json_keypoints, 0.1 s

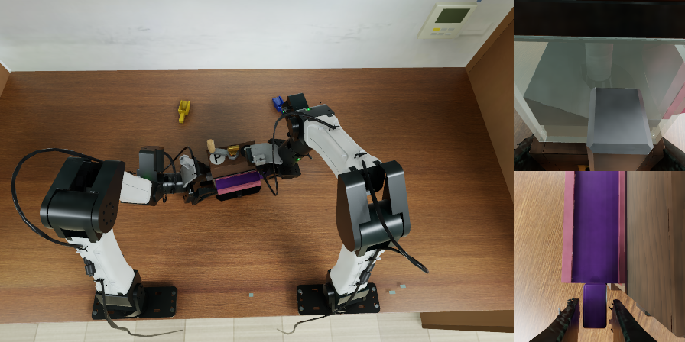R 308 -80 113, -10 50 -86, 97 23 1, 21. L 320 67 41, 21 -91 -36, -97 -23 0, 64. Camera -46 -36 878, 43 -2 -90, -2 -100 2
{"right": {"points": [320.6, -139.9, 215.9, 288.0, -84.6, 112.4, 328.2, -75.2, 113.0]}, "left": {"points": [294.5, 175.8, 84.1, 279.2, 57.2, 41.0, 360.9, 76.5, 40.8]}}

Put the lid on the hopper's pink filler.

{"right": {"points": [320.5, -139.7, 215.1, 276.6, -87.1, 111.5, 339.3, -72.4, 112.4]}, "left": {"points": [294.3, 175.8, 84.2, 298.7, 61.9, 40.9, 341.1, 71.9, 40.8]}}
